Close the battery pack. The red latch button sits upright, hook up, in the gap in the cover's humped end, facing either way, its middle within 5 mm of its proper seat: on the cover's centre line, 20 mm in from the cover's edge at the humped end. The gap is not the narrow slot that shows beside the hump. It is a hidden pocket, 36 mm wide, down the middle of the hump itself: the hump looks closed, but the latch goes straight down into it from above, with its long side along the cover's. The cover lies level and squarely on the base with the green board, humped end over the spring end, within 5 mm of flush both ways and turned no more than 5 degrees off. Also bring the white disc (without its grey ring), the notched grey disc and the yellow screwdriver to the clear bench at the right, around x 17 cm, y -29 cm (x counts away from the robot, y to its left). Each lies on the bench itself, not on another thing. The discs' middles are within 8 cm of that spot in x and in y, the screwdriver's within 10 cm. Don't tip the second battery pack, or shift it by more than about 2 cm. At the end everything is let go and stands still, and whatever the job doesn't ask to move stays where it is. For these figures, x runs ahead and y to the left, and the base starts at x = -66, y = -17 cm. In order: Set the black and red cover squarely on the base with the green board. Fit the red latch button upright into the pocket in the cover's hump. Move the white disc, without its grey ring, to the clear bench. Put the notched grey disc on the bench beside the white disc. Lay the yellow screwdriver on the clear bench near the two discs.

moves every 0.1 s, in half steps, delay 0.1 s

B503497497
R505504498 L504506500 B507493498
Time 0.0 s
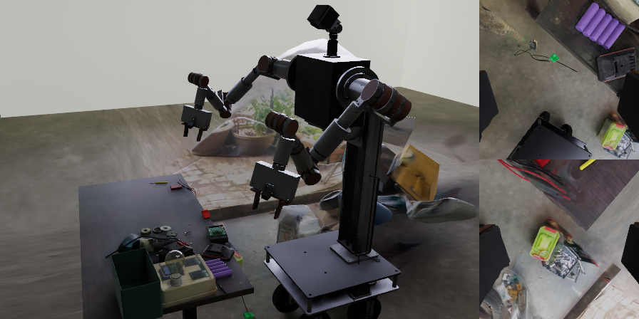C520 R440663775477597489413485547072e480643837 L523663569475596489415483549072e566650622 E500552

R505504498 L504506500 B510490499
R503502499 L502504501 B513487498
R504502500 L502504501 B514486498
R504502500 L504504500 B514486498
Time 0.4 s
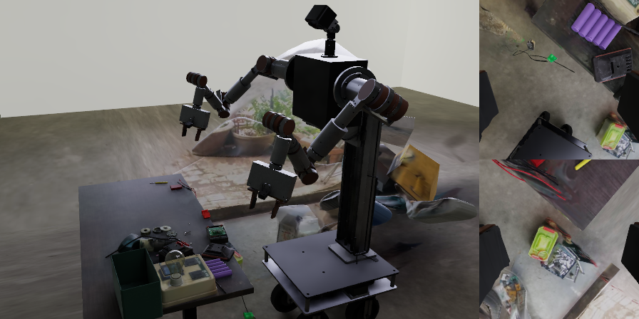C520 R437663777477597489413485547072e477643838 L520663571475596489415483550072e564650624 E500552

B514486498
B514486499
B514486499
B514486499
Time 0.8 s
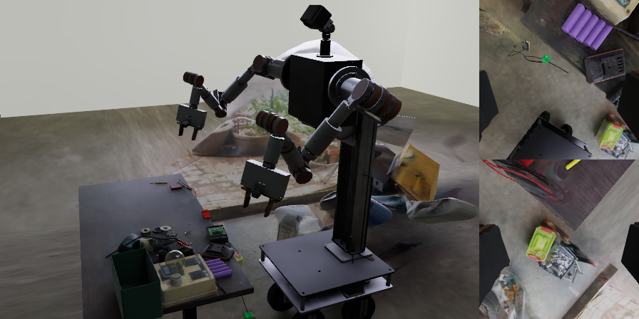C520 R433663779477597489413485548072e473643841 L514663573475596490415483550072e559650626 E500552

B514486498
B514486498
B514486498
B514486498
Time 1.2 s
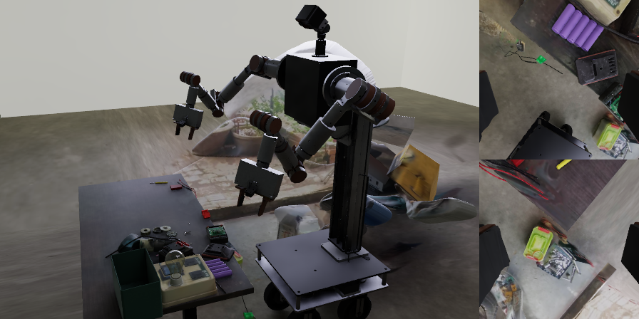C520 R428663781477597489413485548072e469643843 L509663575475596490415483550072e554650628 E500552

B514486499
B514486499
B514486498
B514487498
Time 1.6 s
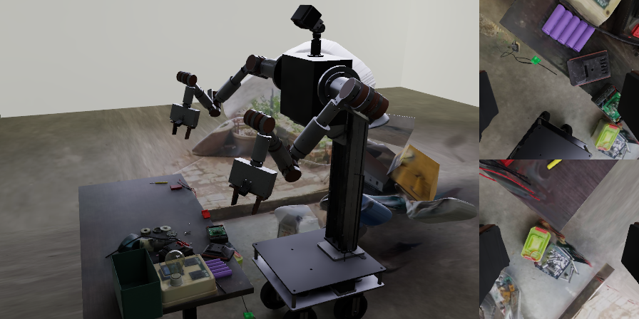C520 R424663784477597489414485548072e464643845 L504663577475596490415483550072e549650630 E500552

B514487498
B514487498
B514486499
B514486499
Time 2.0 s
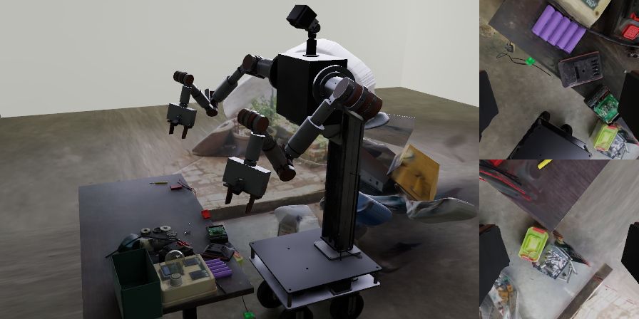C520 R419663786477597489414485548072e460643847 L499663579475596490415483551072e544650632 E500552

B514486499
B514486498
B514486498
B514486498
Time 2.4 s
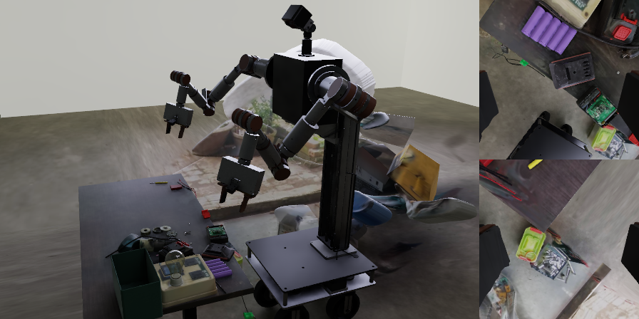C520 R415663789477597489414485549072e456643850 L494663582475596490416483551072e539650634 E500552

B514486498
B514486499
B514486499
B514486499
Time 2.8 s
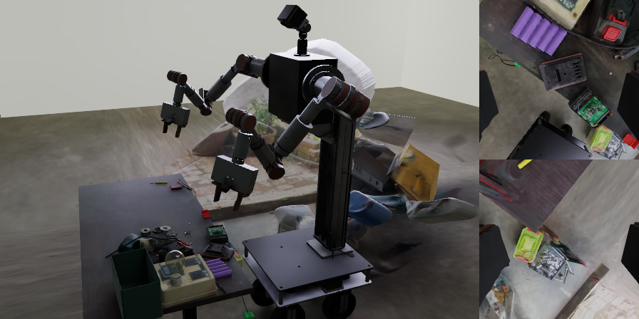C520 R410663791477597489414485549072e452643852 L489663584475596490416483551072e534650636 E500552

B514486498
B514486498
B514486498
B514487498
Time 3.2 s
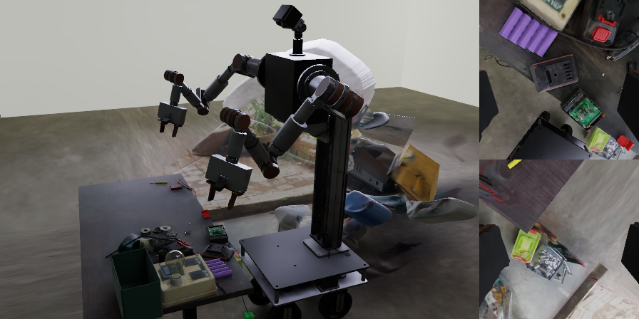C520 R406663794477597489414485549072e447643854 L484663586475596490416483551072e529650638 E500552

B514487499
B514487499
B514486499
B514486498
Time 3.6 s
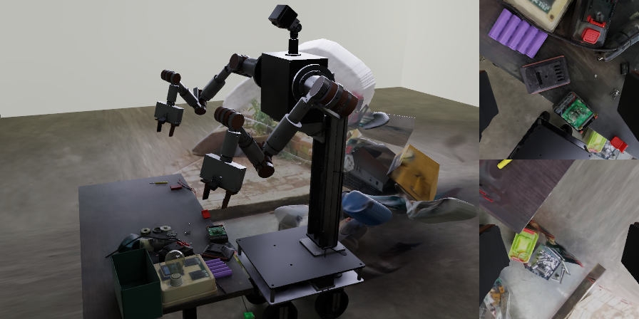C520 R401663796477597489414485549072e443643857 L479663588475596490416483552072e525650640 E500552

B514486498
B514486498
B514486498
B514486499
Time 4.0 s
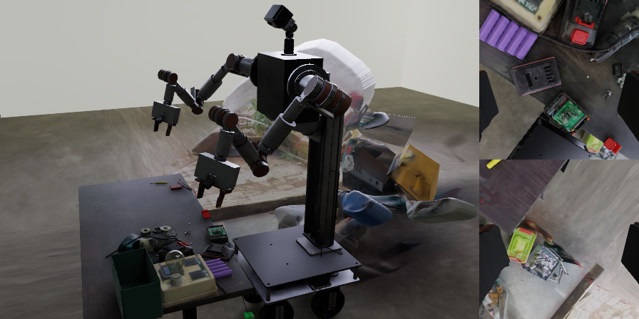C520 R397663798477597489414485550072e439643859 L474663590474596490416483552072e520650642 E500552

B514486499
B514486498
B514486498
B514486498
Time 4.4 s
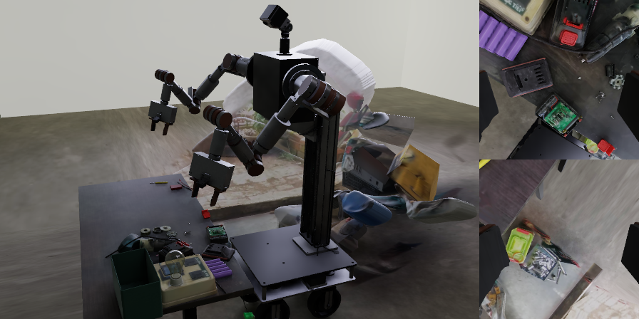C520 R393663801477597489415485550072e434643861 L469663593474596490416483552072e515650644 E500552

B514486498
B514487499
B514487499
B514487499
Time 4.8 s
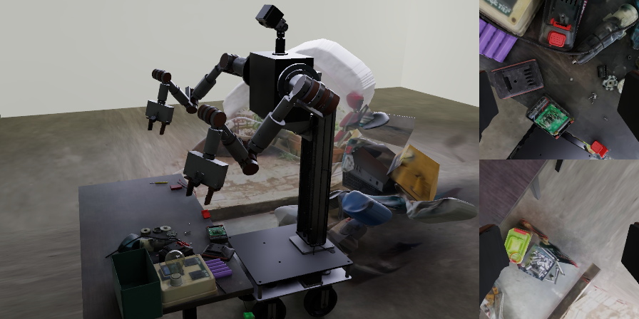C520 R388663803477597489415485550072e430643864 L464663595474596490416483552072e510650647 E500552

B513486498
B510490499
B507493499
B504496499
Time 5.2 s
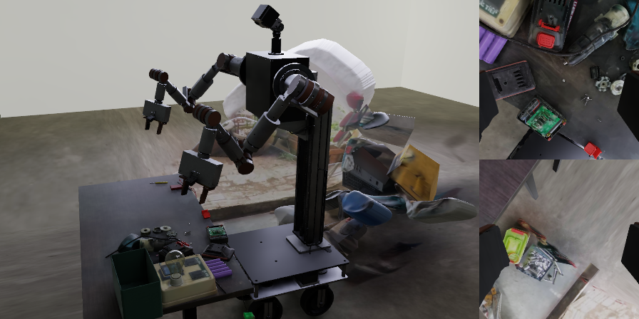C520 R384663805477597490415485550072e427643866 L460663597474596490417483552072e506650648 E500552

hold
hold
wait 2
L501504498498506499500e504504495
L504518491495520496500e518516481
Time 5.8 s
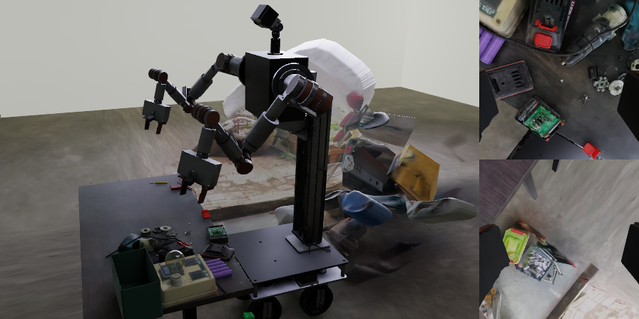C520 R384663806477597490415485550072e426643866 L459663598475596491417483553072e506650648 E500552

L510536485491540490500e537530463
L520554480488556487500e556540448
L531568480487568484500e574546440
L542578484488576481500e585544433
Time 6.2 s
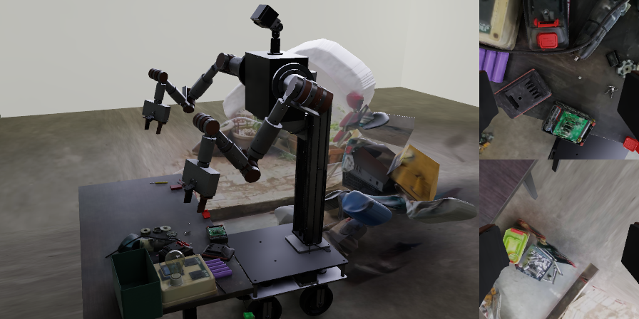C520 R384663806477597490415485550072e426643866 L462672595478597492441493580072e515657640 E500552

L553582490491578478500e590538431
L561582497496578477500e591530434
L566576499500572477500e586520436
L564564500501560479500e574512444
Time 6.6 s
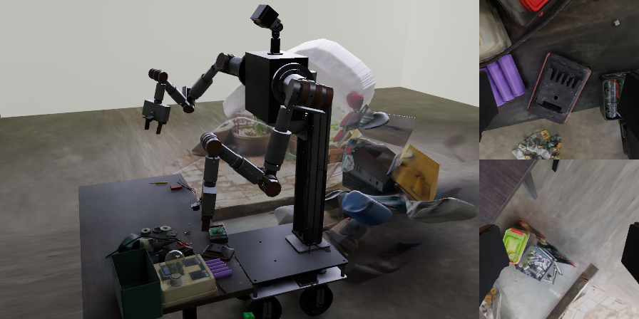C520 R384663806477597490415485550072e426643866 L473690594490599497497503600072e533664626 E500552

L552548502504546484500e558506460
L535528504503526491500e534502477
L513510500500508496500e514500492
hold
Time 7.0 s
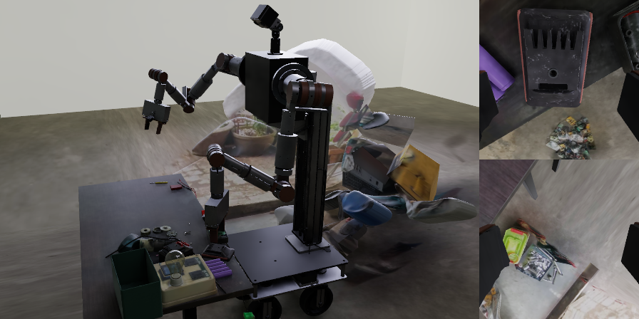C520 R384663806477597490415485550072e426643866 L482699595500600500526500597072e543666619 E500552

hold
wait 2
L501508496500502500495
L500518496500502500495
L501522496
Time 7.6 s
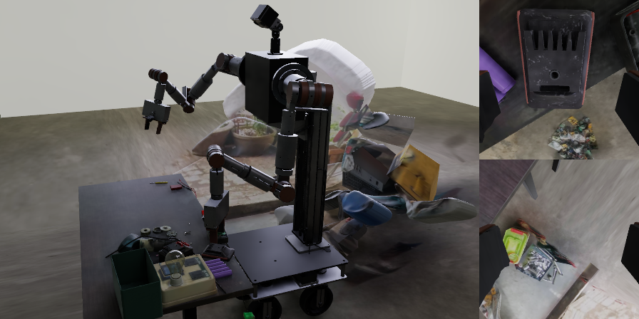C520 R384663806477597490415485550072e426643866 L481700594500600500527500596069e544666618 E500552

L501522496500502500500
L501522496
L501522496500502500500
L501522498
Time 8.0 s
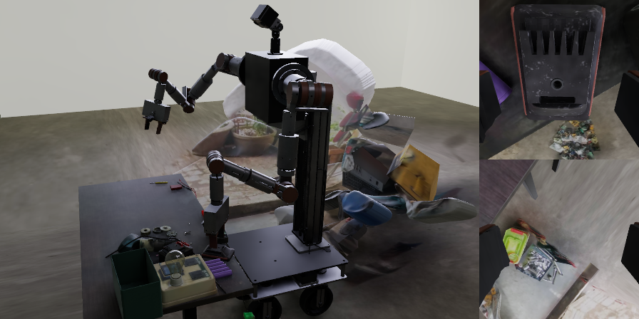C520 R384663806477597490415485550072e426643866 L481705594499600500529500596069e546667618 E500552

L503522499
L502518501
L502514501e499502515
L500508500e497502514
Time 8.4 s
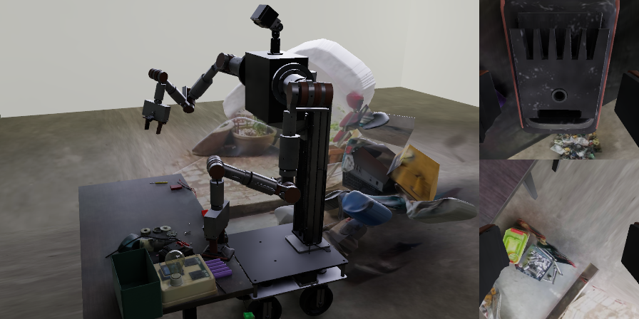C520 R384663806477597490415485550072e426643866 L482709593499600500529501596069e548667619 E500552

L499504502
L500500500500500500495
L500500500500500500495
L500500500500500500491
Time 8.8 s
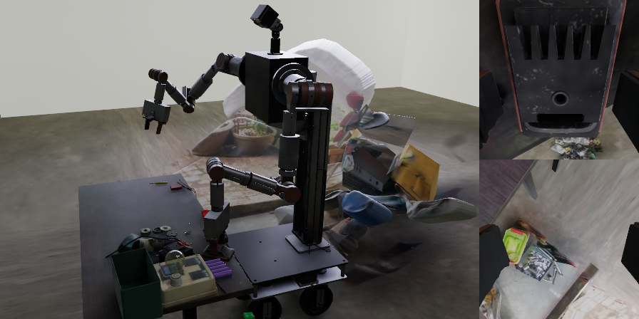C520 R384663806477597490415485550072e426643866 L482710593500600500529501596065e548667620 E500552

L500500500500500500495
L500500500500500500491
L500500500500500500495
L500500500500500500491
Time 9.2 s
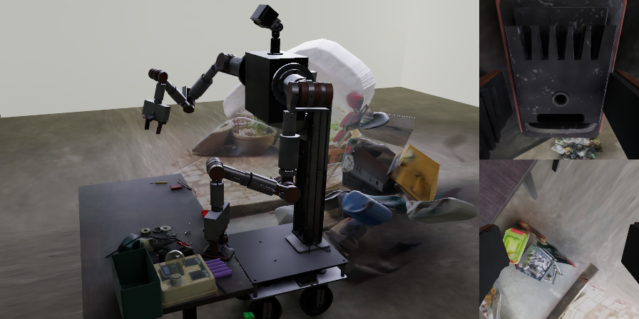C520 R384663806477597490415485550072e426643866 L482710593500600500529501596054e548667620 E500552

L500498500500500500495
L500498500500500500491
L500500500500500500495
L500500500500500500491
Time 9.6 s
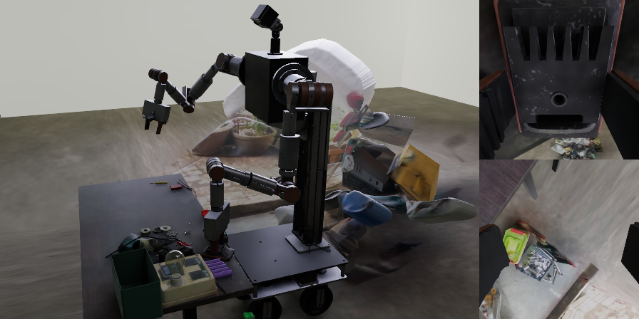C520 R384663806477597490415485550072e426643866 L482710593500600500529501596051e548667620 E500552

L500498500500500500495
L500498500500500500495
L500488500500500500495
L500476500500500500506
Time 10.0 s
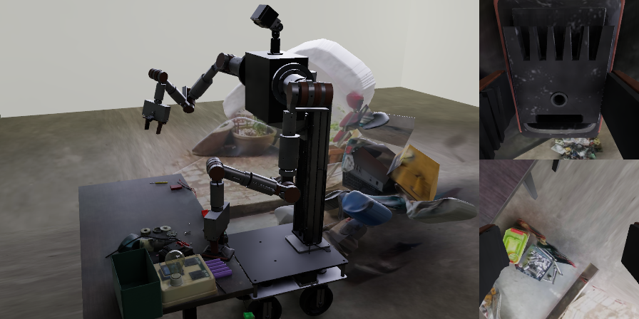C520 R384663806477597490415485550072e426643866 L482710593500600500529500596051e548667620 E500552

L500472500
L498470499
L498478499
L498478499
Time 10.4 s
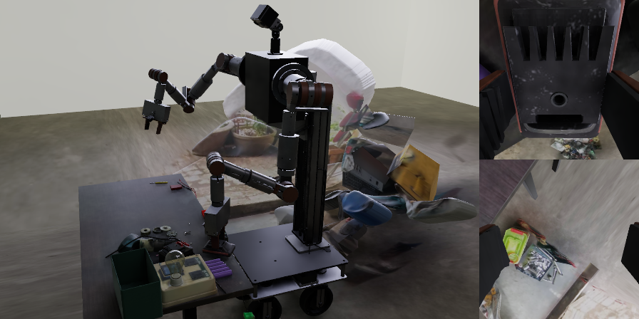C520 R384663806477597490415485550072e426643866 L482705594500600500530500595051e546667620 E500552

L500472500
L498472499e481496506
L498472499e480496508
L497476501
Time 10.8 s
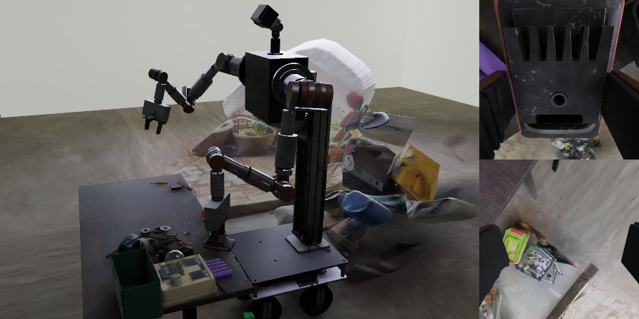C520 R384663806477597490415485550072e426643866 L482700593500600499529500596051e544666619 E500552

L498490499
hold
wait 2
L495498507500508500500e501498498
L488498526497530501500e503498493
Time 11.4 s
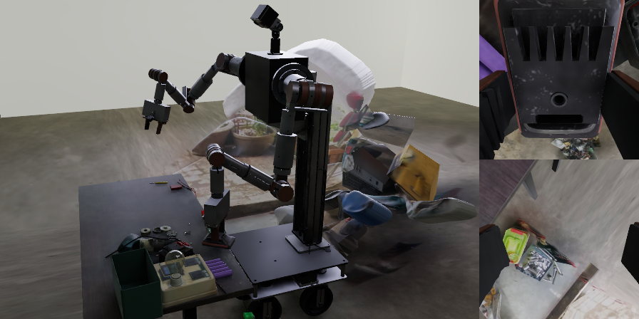C520 R384663806477597490415485550072e426643866 L482698593500600500530500595051e542666619 E500552

L480498548497556501500e507500488
L480500571498574499500e506498483
L485502586498582499500e509498482
L495506592500584500500e511500483
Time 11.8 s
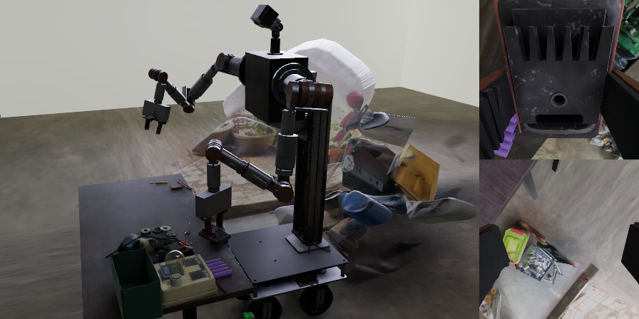C520 R384663806477597490415485550072e426643866 L478697606499600499570502572051e543666617 E500552

L506508588501576498500e509500486
L512508571501560496500e506500489
L509506544501536498500e505498493
L505502515500512500500e503500497
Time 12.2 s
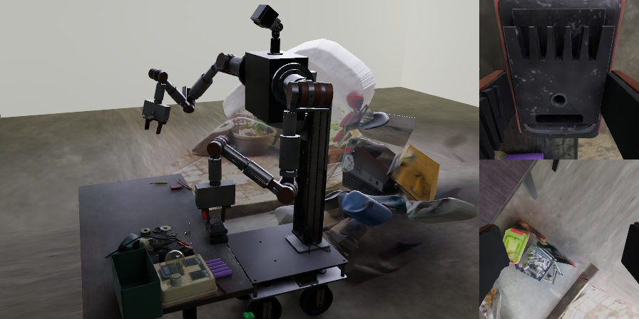C520 R384663806477597490415485550072e426643866 L478698622499600500596501528051e544666614 E500552

hold
hold
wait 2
L500506500
L500512500
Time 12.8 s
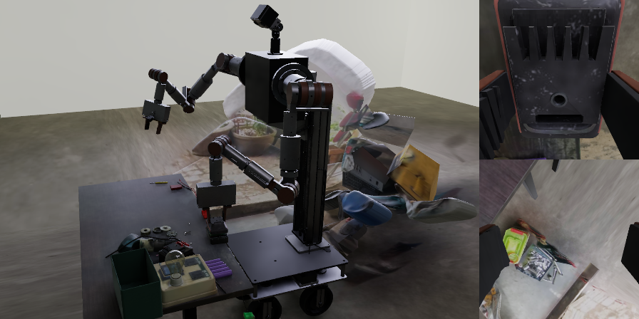C520 R384663806477597490415485550072e426643866 L479699624499600500597501525051e545666614 E500552

L500514500
L501516498
L503514499
L502512501
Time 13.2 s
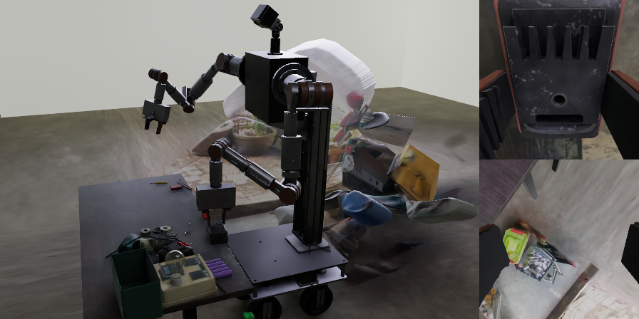C520 R384663806477597490415485550072e426643866 L479702624499600500597501525051e546666614 E500552

L500508500
L501504498
L500500500500500500514
L500500500500500500511
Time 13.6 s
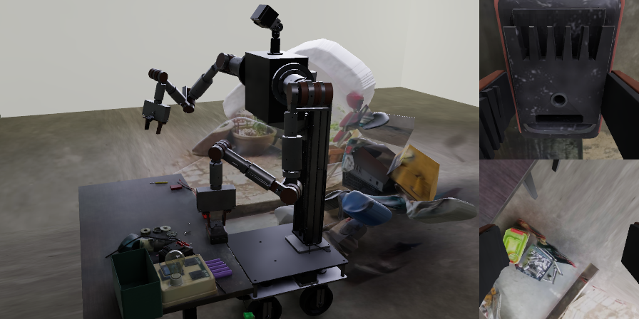C520 R384663806477597490415485550072e426643866 L479703624499600500597501524056e547666614 E500552

hold
hold
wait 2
L500488500
L500476500
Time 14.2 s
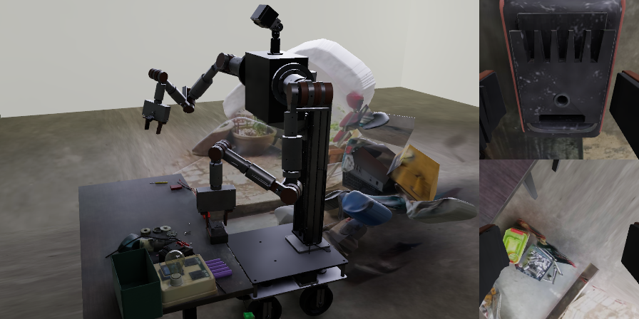C520 R384663806477597490415485550072e426643866 L479703624499600500597501524062e547666614 E500552

L498472499
L498472499
L499470502
L499470502
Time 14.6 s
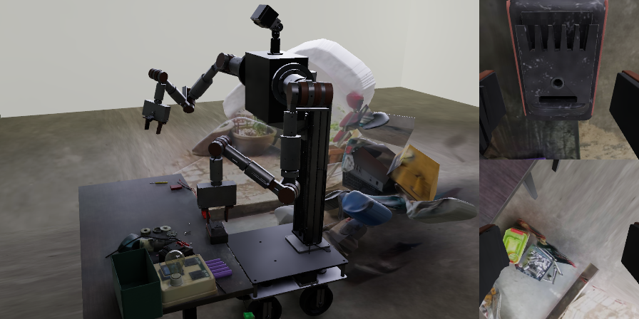C520 R384663806477597490415485550072e426643866 L480698623500600499597500524062e545666614 E500552

L498472499
L498472499
L497484501
L497496501
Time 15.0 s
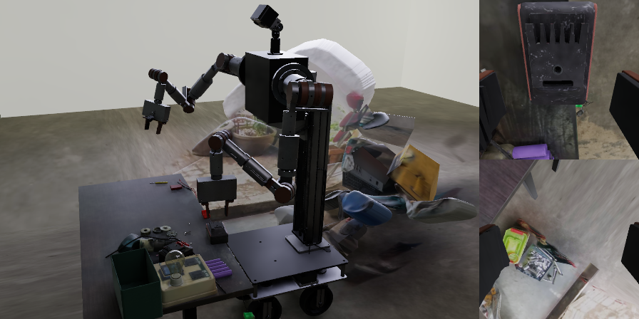C520 R384663806477597490415485550072e426643866 L480693623500600499597501524062e542665614 E500552

hold
hold
L494502511e494498504
L480514542503496499500e482498513
L464526578503490497500e468498522
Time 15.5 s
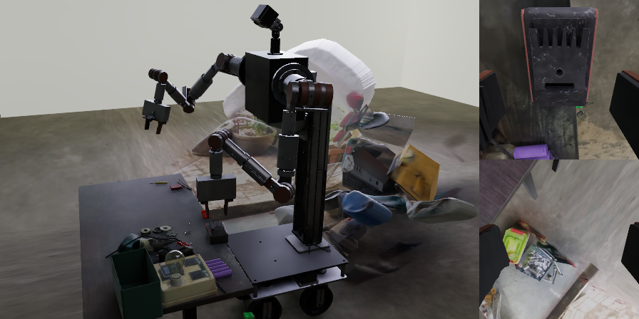C520 R384663806477597490415485550072e426643866 L479693625500600500597500526062e540665615 E500552

L456532605501488498500e456496531
L457534621500488500500e454496536
L465532623500490500500e454494538
L473526612498490499500e456492537
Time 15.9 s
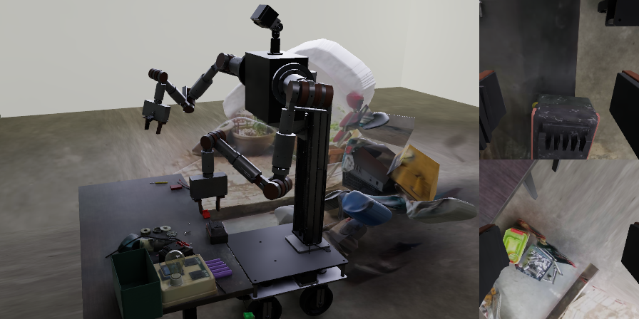C520 R384663806477597490415485550072e426643866 L470700649501600501593499536062e532664621 E500552

L482520587497492501500e465492530
L490510554e480494518
L497502520e493498508
hold
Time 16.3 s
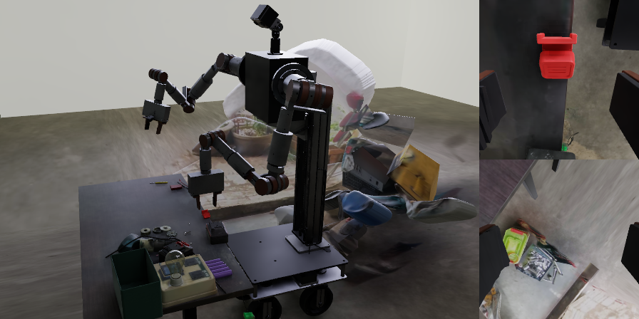C520 R384663806477597490415485550072e426643866 L466704665500600500592500539062e526663627 E500552

hold
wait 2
L501510498500500500495
L500520500500500500495
L501522498500502500493
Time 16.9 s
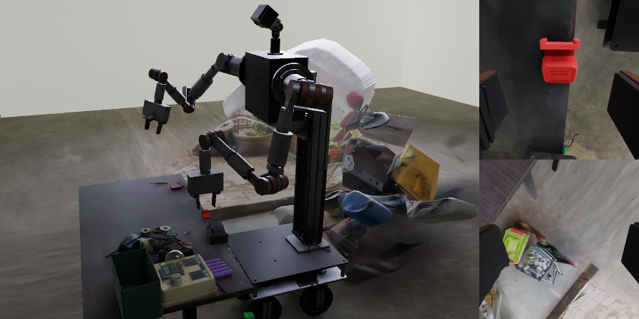C520 R384663806477597490415485550072e426643867 L465705665499600500592501540059e526663627 E500552

L501520498500502500493
L503520499498500499493
L502522501500500500495
L500518500
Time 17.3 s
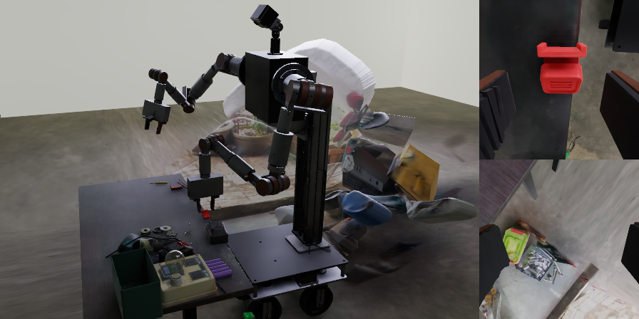C520 R384663806477597490415485550072e426643867 L465709666499600500592501539050e527664626 E500552

L501512498
L500508500
L502504501
L503502499498500499495
